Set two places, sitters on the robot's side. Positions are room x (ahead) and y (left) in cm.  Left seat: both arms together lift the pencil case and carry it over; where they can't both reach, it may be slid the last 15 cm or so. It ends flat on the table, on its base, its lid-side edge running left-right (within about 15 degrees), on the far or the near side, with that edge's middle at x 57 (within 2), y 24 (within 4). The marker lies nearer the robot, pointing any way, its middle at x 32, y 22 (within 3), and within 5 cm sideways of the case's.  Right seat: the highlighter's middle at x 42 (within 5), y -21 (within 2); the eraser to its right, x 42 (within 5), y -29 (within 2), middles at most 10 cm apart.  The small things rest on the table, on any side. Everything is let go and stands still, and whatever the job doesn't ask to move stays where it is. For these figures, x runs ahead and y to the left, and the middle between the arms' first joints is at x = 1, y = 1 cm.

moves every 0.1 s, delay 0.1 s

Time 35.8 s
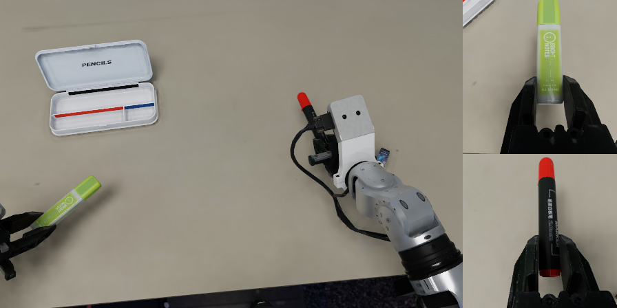C565 R536650327474557578595500532018e564621252 L431646292556557559573500431023e415610222

R458506484498492499490 L482476516500490499490
R457505485499491500490 L488484511500493499490
R457505485499491500490 L493491505500497499490
R457503486500491500490 L497497501
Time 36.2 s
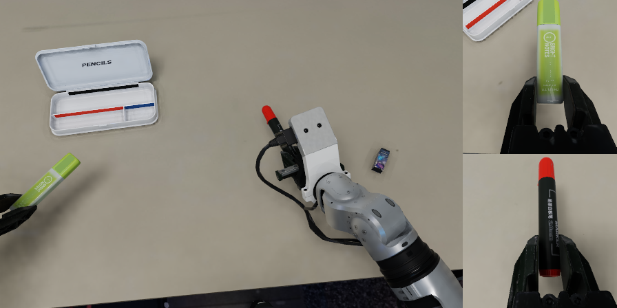C565 R522652322467558574591500541018e561624253 L426640296551557564578499438023e415607224

R456503485500491500490 L498497501
R456503485500491499490 L499497502
R457504485499491499490 L499497501
R457504485499491499490
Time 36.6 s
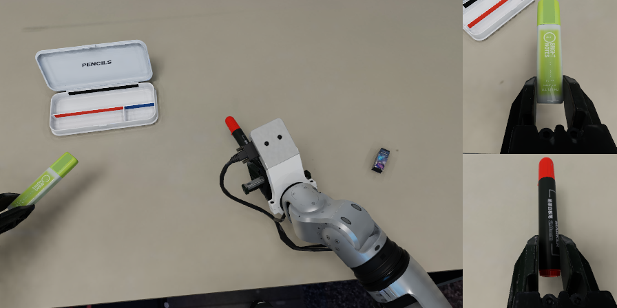C565 R508652317460558571587500549018e556627255 L426639296551557564579499438023e415607224

R457504484499491500490
R457504484499491500490
R457504484500491499490
R457504484500491499490
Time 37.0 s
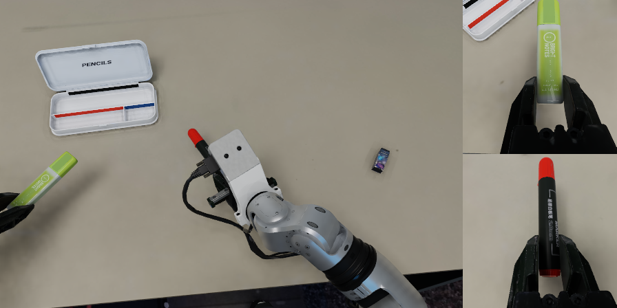C565 R493652312452558566582501558018e549629258 L426639296551557564579499438023e415607224

R459505485500491498490
R460505486500492498490
R459505485500491498490
R459506485500491499490
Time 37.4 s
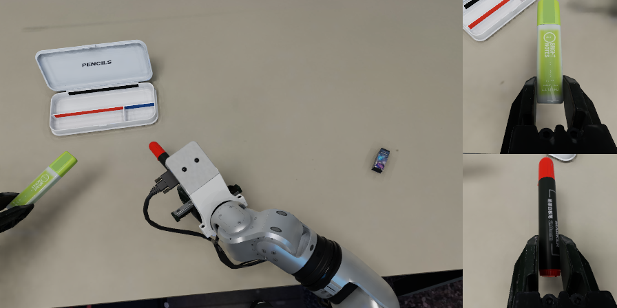C565 R479652307446558561575501566018e540630260 L426639296551557564579499438023e415607224

R459505485500492499490
R458504485500492499490
R458504485500491499490
R460506486501491499490
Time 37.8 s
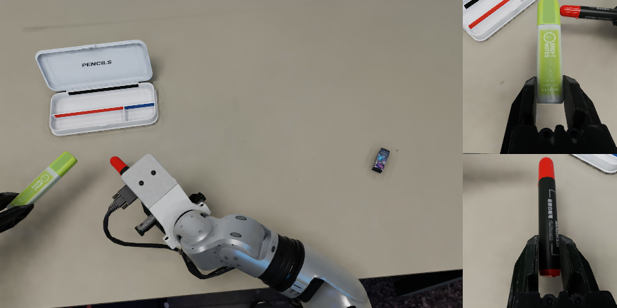C565 R465653302441558556569501572018e531629262 L426639296551557564579499438023e415607224

R459507485501491499490
R458506484501491499490
R464514486500493499490
R470523488500494499490
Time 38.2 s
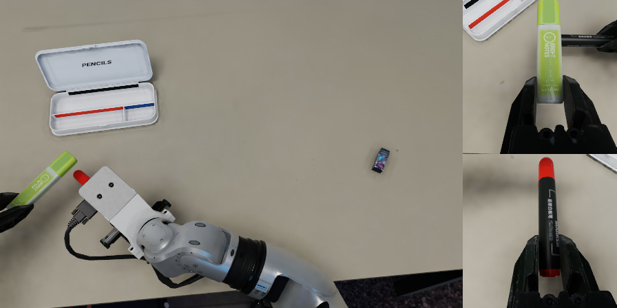C565 R452655298436558550562500578018e522628262 L426639296551557564579499438023e415607224

R482523492501496499490
R490517495502497500490
R494512495502497500490
R493512493
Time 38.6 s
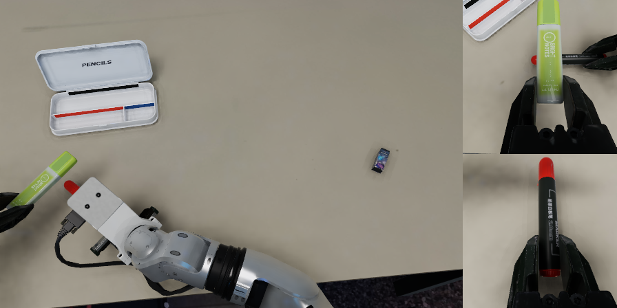C565 R447661297436559549560500580018e517628261 L426639296551557564579499438023e415607224

R493511492
R494510492
R494506492500498501520
R493503492501498501520
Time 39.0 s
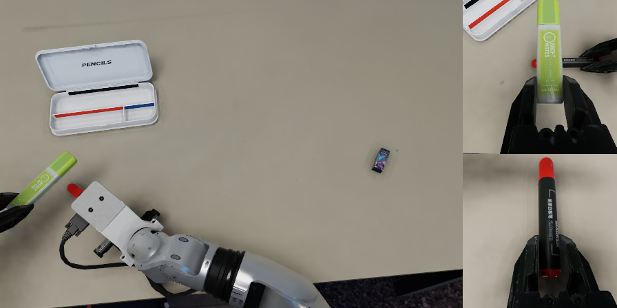C565 R448665297436559549560499580020e517628260 L426639296551557564579499438023e415607224

R493501492501497500515
R494501491
R494502492
R494501492
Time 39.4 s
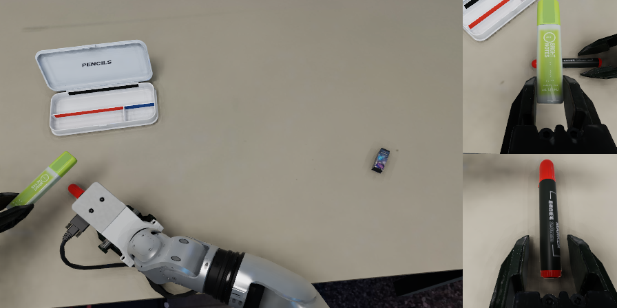C565 R447665297435558549560499580036e517628260 L426639296551557564579499438023e415607224

R496501494
R499491498
R501482500
R501480501
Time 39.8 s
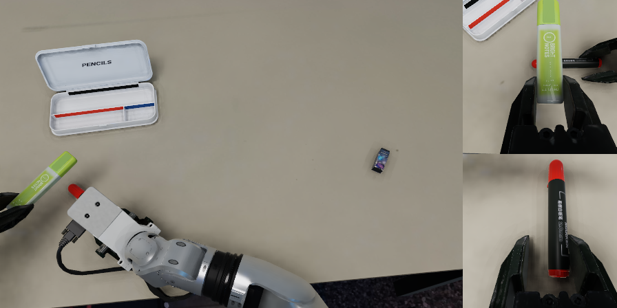C565 R446664296434559548558498582036e517628260 L426639296551557564579499438023e415607224

R503482500
R505485499
R505486498
R504487498e503502499
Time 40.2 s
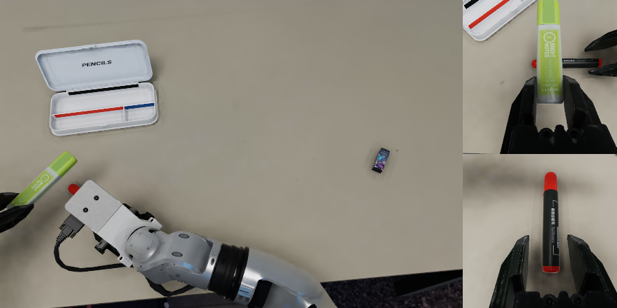C565 R448659296434559548558498582036e519628261 L426639296551557564579499438023e415607224

R503489499
R504490500
R504491500
R505491499
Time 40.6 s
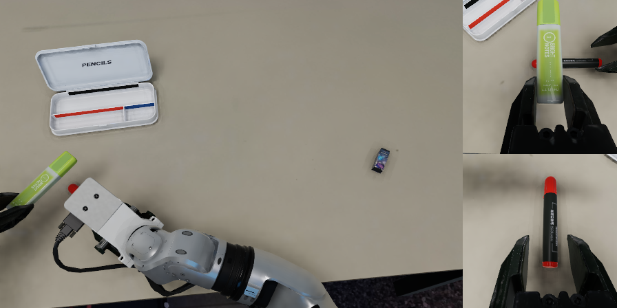C565 R449655295434558547557499582036e519628261 L426639296551557564579499438023e415607224

R503495499
R502497499
hold
hold
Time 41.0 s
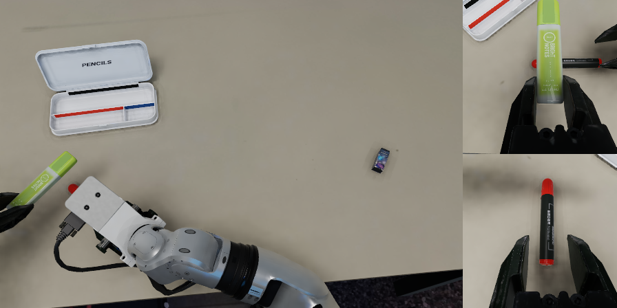C565 R450654295434558547557498582036e520628261 L426639296551557564579499438023e415607224

hold
hold
R515499500 L515502502
R530499500 L530504504500501500490
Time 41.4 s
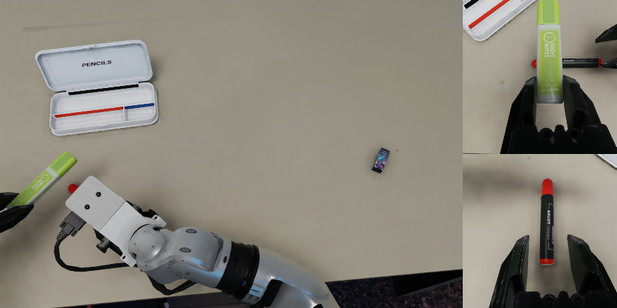C565 R451653295434558547558499582036e522628261 L426639297551557565579499439023e415607224

R538497499 L542505504500503500490
R522495496 L531504502
R521494496 L531506501
R529496497 L535506502499502499490
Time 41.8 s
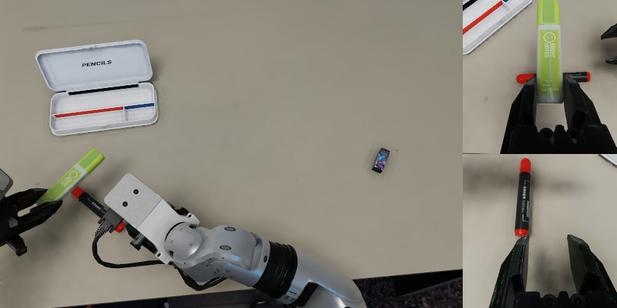C565 R462654296435559548558498581036e532630261 L436640298551557564578500438023e415608225

R539497499 L543506503499503499490
R523496497 L531506500499503500490
R523495498499499502500 L531508499498503500490
R529496498 L535508501
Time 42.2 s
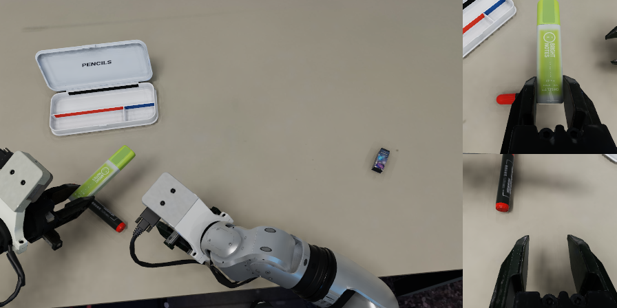C565 R474653296435559548558498581036e543630259 L448641300553557563577500436023e416611228

R539497500 L543507502499503499490
R523495499 L530508499498503500490
R523494500501499503500 L530508499498503501490
R529495500 L535507501
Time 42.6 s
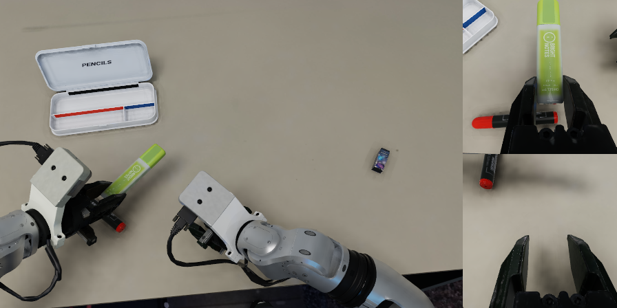C565 R486653296435560547558500581036e553628256 L459643302554557562576499435023e418615234

R539496502 L544507501500504500490
R524494503 L530507499499503501490
R525493503 L530507499499503501490
R532495503 L536506501500503501490
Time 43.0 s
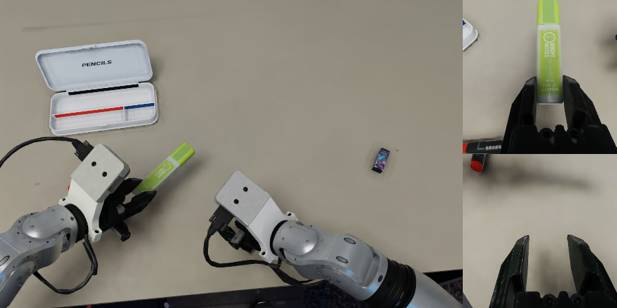C565 R496653295434559546557501582036e562624250 L470645304555557561574499433023e422620240

R542496504 L545506501500504500490
R526494505 L530506499500503501490
R527493506 L530506500499503501490
R534495505 L534505502500503501490
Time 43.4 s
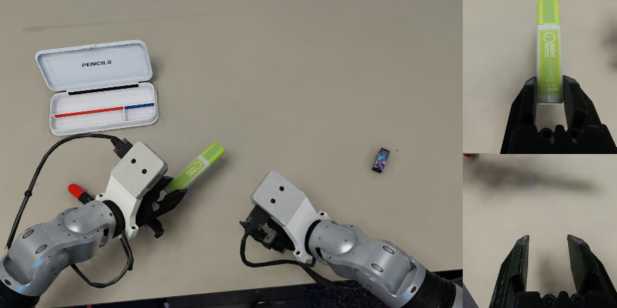C565 R507653295433559545557502582036e569619244 L481646305557557559573499432023e428624247

R545497505 L544505502500504500490
R530495506 L529505501
R531494507503502500500 L530505501501503502490
R536495506 L534504503502503502490
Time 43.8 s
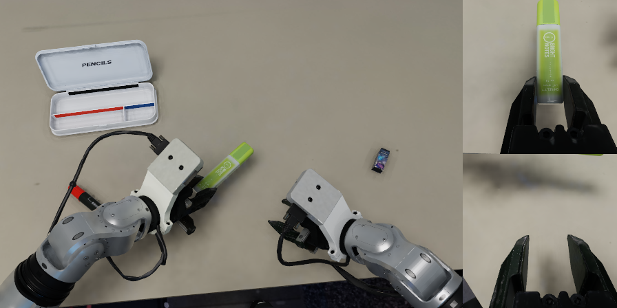C565 R519652296433558546558502582036e574614239 L493648306558558557571497430023e436627252

R546497505 L544504503502504501490
R533495506 L529503503502502502490
R533494506 L530503503502502502490
R538495505 L536502504502503501490
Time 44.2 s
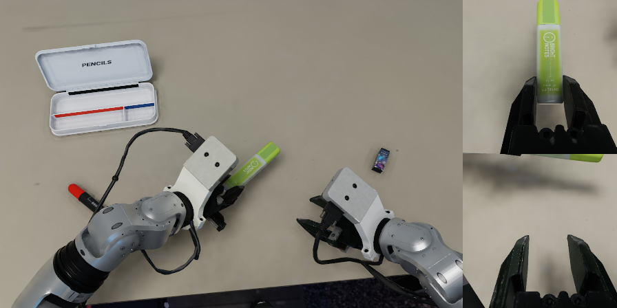C565 R530652296433558546558503581036e576610235 L504650308559559555570497429023e444629257

R548497505 L545502503502504501490
R536496505 L530501503503503501490
R536496504 L531501502503503501490
R540496503 L537500503503504501490
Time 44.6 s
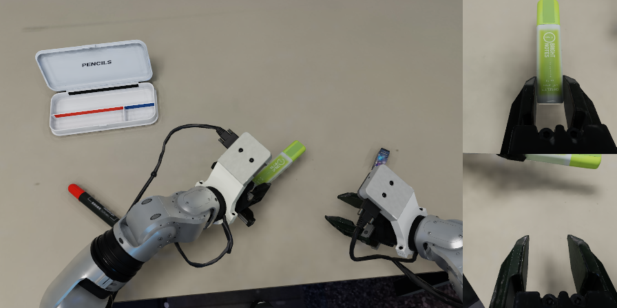C565 R541651297432557546558503582036e577608233 L515652310560559554569497427023e453629261

R549497503 L546500502503505501490
R538497503 L532501502503503501490
R521496503 L532503502503503501490
R510496502 L538502502504504501490
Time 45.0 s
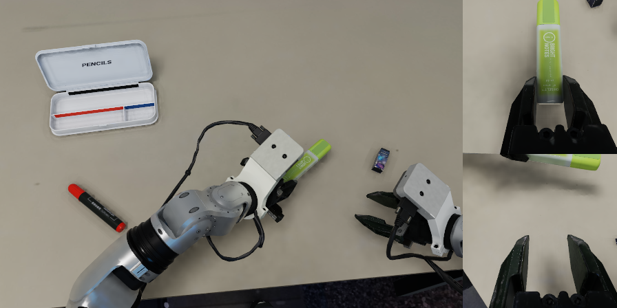C565 R552652298433557547558502581036e577608233 L526653311561559553568496426023e463627263

R507497502 L547501502504505501490
R507497502 L531501501504504501490
R507498502 L524511501504503501490
R507498502 L525518500504503501490
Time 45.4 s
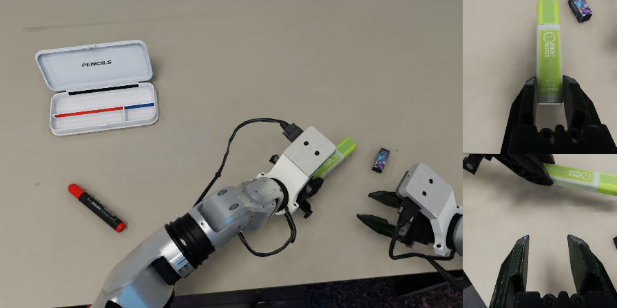C565 R553651298433557547558502581036e577608233 L537656313562559552566496425023e474623263

R506498502 L523516499504504501490
R504499501 L511512501505503502490
R502499501 L505508500505503502490
L509504496505505501490
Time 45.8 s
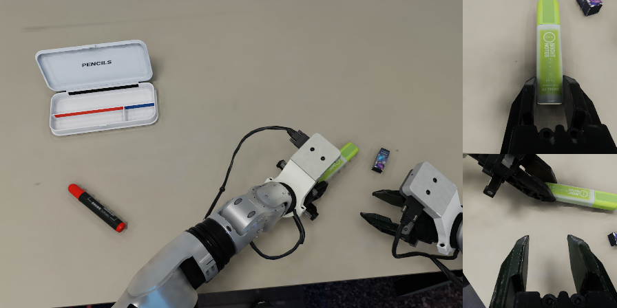C565 R554651298434558548559501581036e577608233 L540663314561560552567495426023e481621262

L511501496505505501490
L509502496505505502490
L508501496504504502520
L507500495503504502520
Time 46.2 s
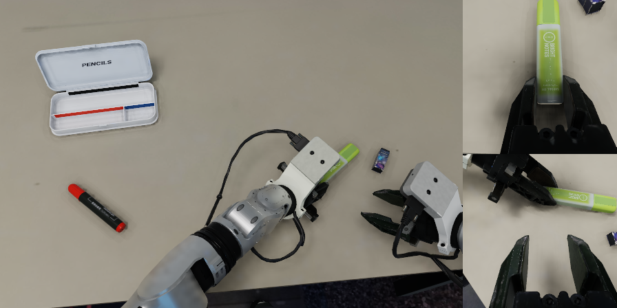C565 R554651298434558548559501581036e577608233 L541665315562558553567496426025e484620261

L506499495503504503516
L505498495503504503500
L505498496503504503500
L506498495503504503500
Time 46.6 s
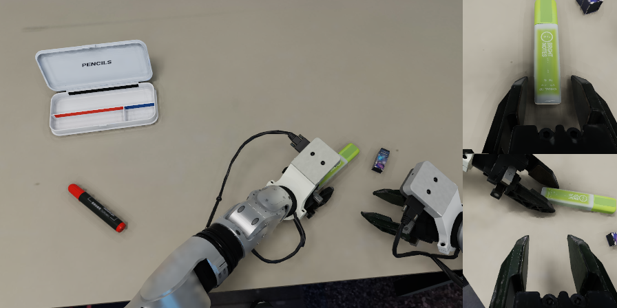C565 R554651298434558548559500581036e577608233 L541665315563558552566496425042e484620260

L506498496502503502500
L503487498502503501500
L498476503
L496467497
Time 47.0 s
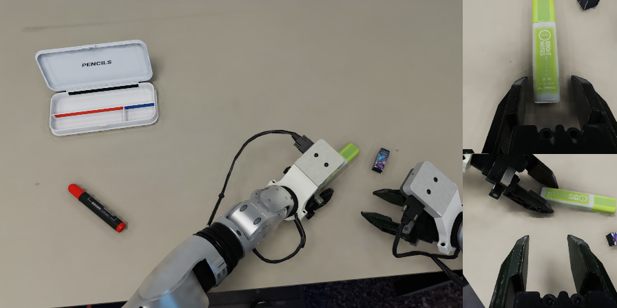C565 R554651298434558548559500581036e577608233 L540664315561559553565500424042e483620261

L496468489
L494471488499501497500
L499478491499501497500
L500481493499501497500
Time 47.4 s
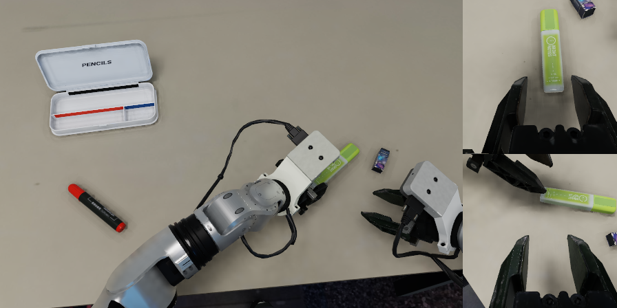C565 R554651298434558548559500581036e577608233 L537656313561560552564502423042e473623264

L498483495
L497483496500500497500e494505499
L498485496500500497500e496505498
L497485499
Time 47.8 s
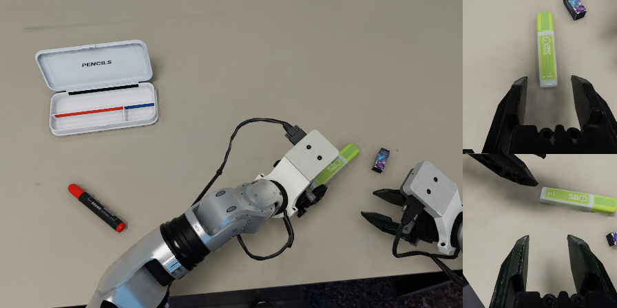C565 R554651298434558548559500581036e577608233 L536652310562560551563500423042e471624264

L497485500
L497487500
L497487499
L499489498499499497500
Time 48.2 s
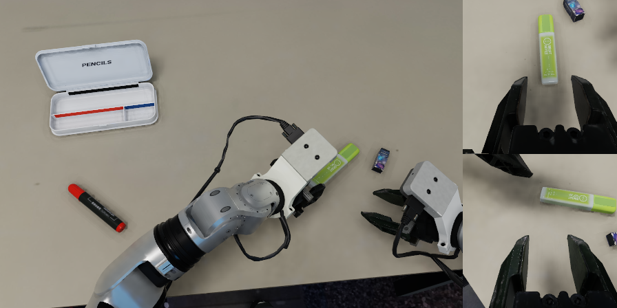C565 R554651298434558548559500581036e577608233 L534649310562559552563502423042e470624264

L500492499499499497500
L502494500
L503493500500500497500
L502494500
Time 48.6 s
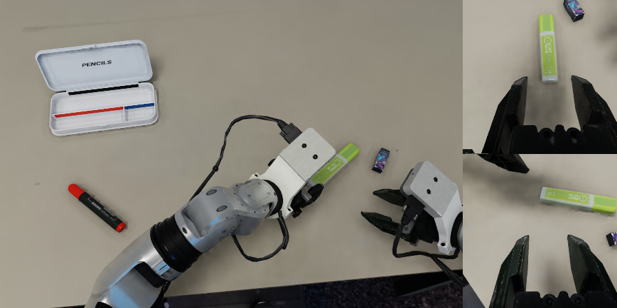C565 R554651298434558548559500581036e577608233 L533649310561560552564501423042e469624264

L503494500
L502495500
L501497501
L501497501
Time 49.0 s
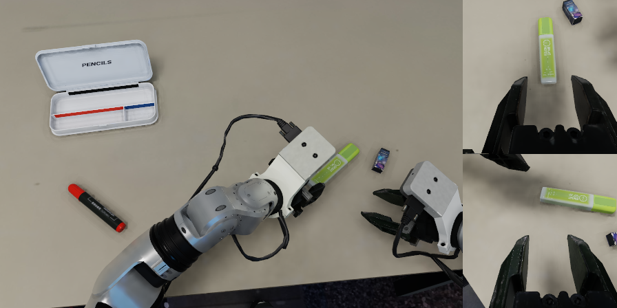C565 R554651298434558548559500581036e577608233 L534648310562559552564500423042e469625264

hold
hold
hold
hold
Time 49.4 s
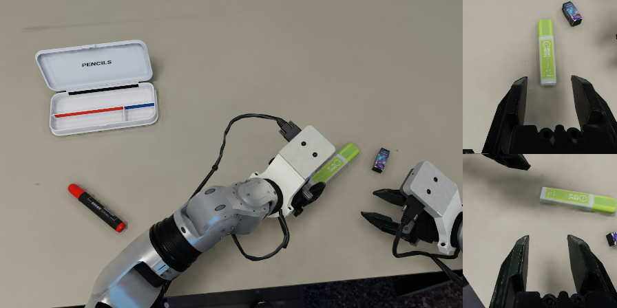C565 R554651298434558548559500581036e577608233 L534647310563558552564500423042e469624264

hold
hold
hold
hold
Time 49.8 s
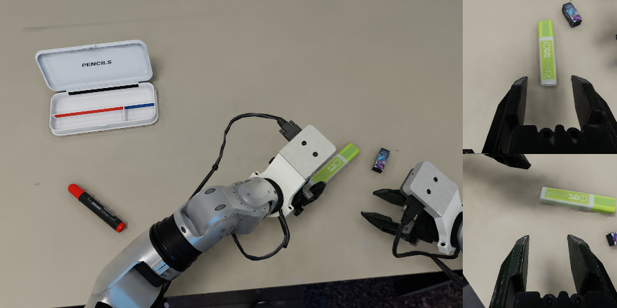C565 R554651298434558548559500581036e577608233 L534647310563558552564500423042e469624264

hold
hold
hold
hold
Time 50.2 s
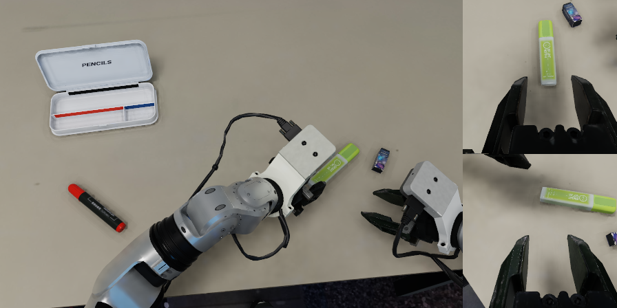C565 R554651298434558548559500581036e577608233 L534647310563558552564500423042e469624264

hold
hold
hold
hold
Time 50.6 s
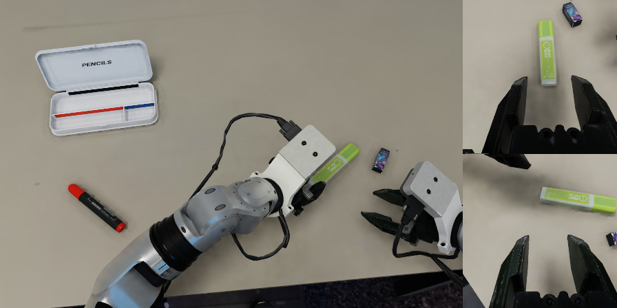C565 R554651298434558548559500581036e577608233 L534647310562558552564500423042e469624264

done
